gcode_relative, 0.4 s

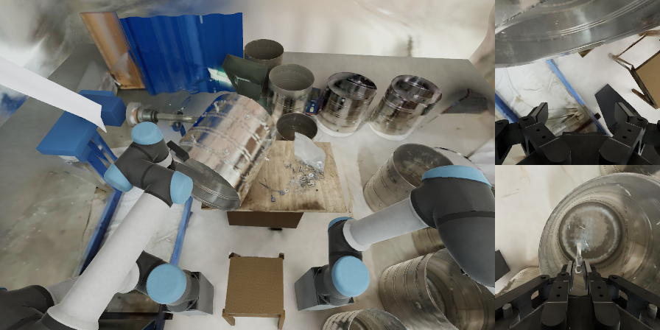R 20 -847 67, 0 0 -100, -34 -94 0, 14. L 324 310 310, 0 0 -100, -67 -74 0, 85. Camera -126 40 1070, 57 -2 -82, -3 -100 0

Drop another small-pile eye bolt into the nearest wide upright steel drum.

T1 G91 G1 X0.9 Y0.5 Z-0.3 A0.0 B0.0 C0.0 S29.4
